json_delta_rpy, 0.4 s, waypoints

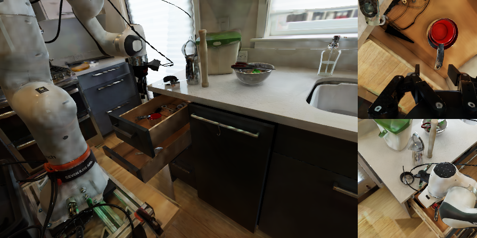R 461 208 9, -7 7 -100, -74 -67 1, 52. Camera -64 -567 365, 61 61 -51, 65 -75 -13

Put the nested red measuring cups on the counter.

{"arm": {"position": {"x": -64.1, "y": 6.6, "z": -65.4}, "rotation": {"roll": 3.7, "pitch": 2.6, "yaw": 1.7}}}
